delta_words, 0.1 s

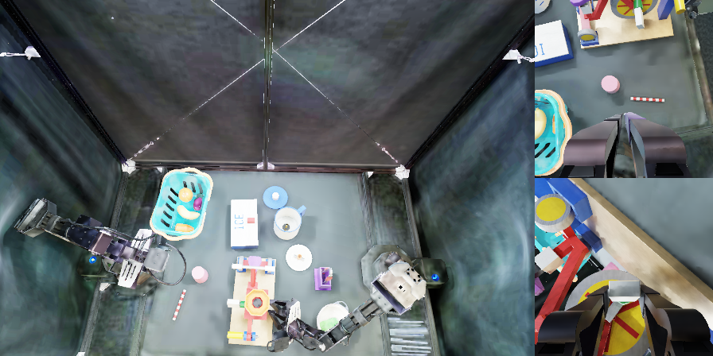R 34 1183 98, -75 45 49, -4 71 -70, 27. L -289 943 183, 38 92 -8, -20 0 -98, 0. Camera 1247, 2 90 44, 100 -2 0

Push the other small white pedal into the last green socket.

R right 1 up 1 near 2 tipaway 0 close 27 L right 0
